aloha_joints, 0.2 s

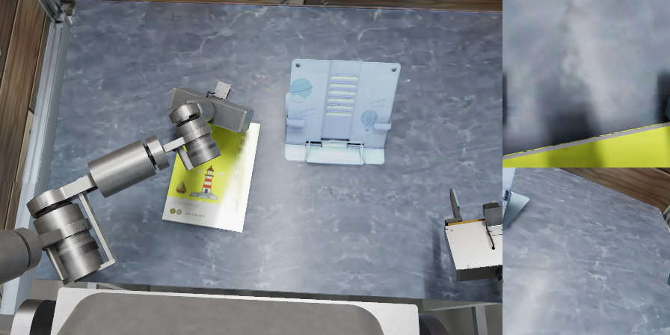R joints 58 -85 72 119 -48 -25 -153, 309 -407 155, 93 1 -36, 14 -94 31, 82. L joints -117 -108 149 -58 7 66 -47, 525 72 20, 48 -15 -87, -30 -95 1, 82. Camera 62 -11 957, 33 2 -94, 5 -100 0
[-2.044, -1.891, 2.608, -1.020, 0.122, 1.151, -0.821, 1.00, 1.012, -1.475, 1.252, 2.069, -0.832, -0.433, -2.670, 1.00]

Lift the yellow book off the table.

[-2.032, -1.894, 2.612, -1.055, 0.109, 1.206, -0.823, 1.00, 1.012, -1.475, 1.252, 2.069, -0.832, -0.433, -2.670, 1.00]
